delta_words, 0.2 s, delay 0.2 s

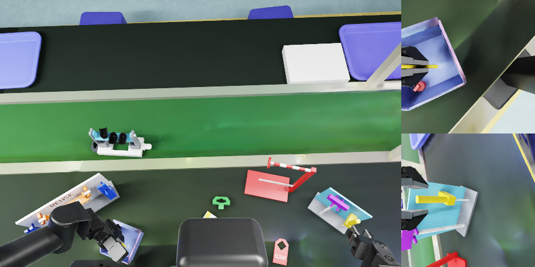R 496 1072 91, 18 81 55, -95 0 31, 34. L -314 1189 75, 18 97 -17, -70 1 -71, 6. Camera 1252, -2 92 38, 100 2 0

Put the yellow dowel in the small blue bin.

R right 0 tipaway 0 open 1 L right 1 down 10 near 2 tipaway 0 close 6
